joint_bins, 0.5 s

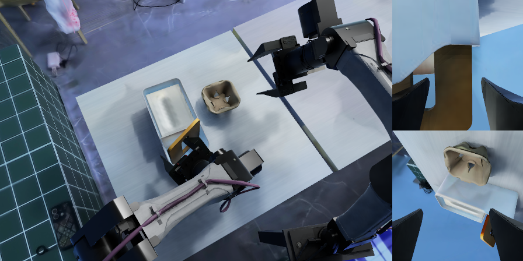R joints 6 109 100 -58 -19 86, 430 -174 174, 32 36 -88, -90 -16 -40, 86. L joints -64 118 88 -72 -45 72, 278 70 106, 56 46 -69, -63 78 1, 67. Camera 81 42 762, 35 -5 -94, -14 -99 0

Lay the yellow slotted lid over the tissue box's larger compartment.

128 128 128 128 128 128 253 128 122 129 132 142 133 174
